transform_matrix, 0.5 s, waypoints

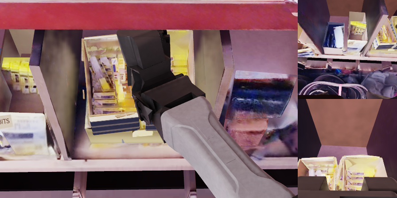R 647 -35 168, 87 -2 -49, -2 -100 2, 16. L 333 247 313, 73 0 -69, 0 -100 0, 73. Camera 153 0 829, 53 -4 -84, -7 -100 1
right matrix: 0.486 -0.015 0.874 0.647 0.011 -1.000 -0.023 -0.035 0.874 0.021 -0.485 0.168; gripper: 0.016
left matrix: 0.688 0.004 0.726 0.333 0.004 -1.000 0.001 0.247 0.726 0.002 -0.688 0.313; gripper: 0.073

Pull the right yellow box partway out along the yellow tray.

right matrix: 0.499 0.002 0.867 0.646 0.012 -1.000 -0.005 -0.033 0.867 0.013 -0.499 0.154; gripper: 0.017
left gripper: 0.074
